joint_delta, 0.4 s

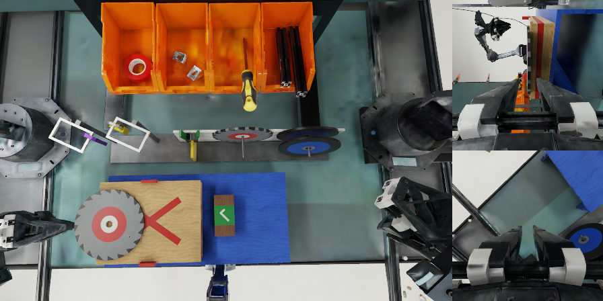R joints 49 -25 27 0 72 0, -211 -283 241, -20 17 -96, 65 76 0, 17. L joints -103 16 59 77 93 -78, -208 312 133, 0 -100 -1, -2 1 -100, 26. Camera -147 -6 682, 16 -2 -99, -2 -100 2

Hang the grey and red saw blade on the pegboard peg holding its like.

R500500500500500500501 L522515508525497488499
